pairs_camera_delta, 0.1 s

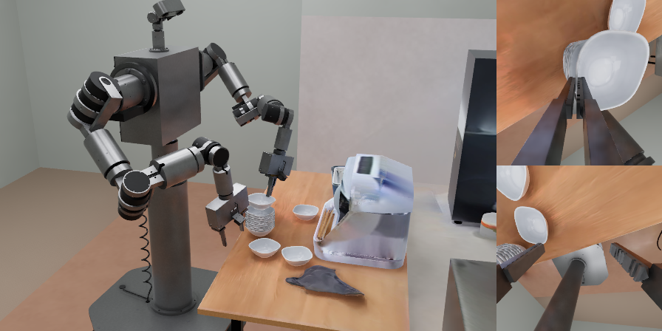R -48 220 1683, 12 85 52, -62 47 -63, 78. L 78 104 1975, -24 96 11, -61 -6 -79, 3. Camera 922, 0 -94 -34

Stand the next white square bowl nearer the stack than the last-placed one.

R: position x=+0 y=+0 z=+0 grip=-1 | L: position x=+13 y=-8 z=+15 rotation rx=-0.1 ry=+0.0 rz=-0.4 grip=-3
